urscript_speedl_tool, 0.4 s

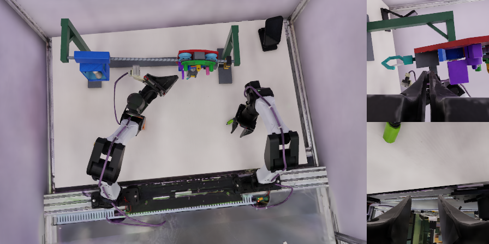R 240 1314 210, -22 93 -28, 90 8 -43, 38. L -27 1167 400, 63 -6 78, 4 -99 -11, 3. Camera 1391, 1 98 19, 100 -1 0

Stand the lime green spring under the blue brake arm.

speedl(in_tool([0.008, -0.013, -0.003, -0.17, 0.00, -0.68]), a=5) # right
rq_move(142) # right
speedl(in_tool([0.000, 0.000, 0.000, 0.00, 0.00, 0.00]), a=5) # left
rq_move(247) # left
